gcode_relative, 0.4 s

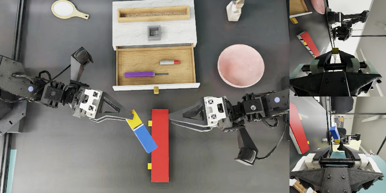R -68 -58 197, -16 98 -9, -1 9 100, 46. L -61 55 189, -22 -96 -17, -7 -16 99, 26. Camera -164 -9 804, 23 4 -97, 3 -100 -4

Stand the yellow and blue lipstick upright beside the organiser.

T1 G91 G1 X3.3 Y6.6 Z5.2 A3.6 B-0.2 C-0.2 S45.5
T2 G91 G1 X5.7 Y-15.4 Z3.6 A-4.1 B2.2 C2.3 S14.7
